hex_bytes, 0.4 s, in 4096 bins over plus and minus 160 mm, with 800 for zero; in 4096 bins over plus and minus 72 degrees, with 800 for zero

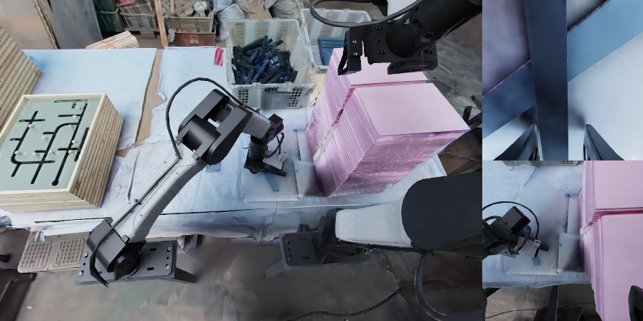R 252 268 368, -3 89 45, 100 0 6, 98. L 82 750 410, 2 100 -2, -23 -2 -97, 33. Camera 768, 3 86 51, 100 -4 0

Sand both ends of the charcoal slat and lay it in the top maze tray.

8008008008008008000007FE7FD85C800800800ACC
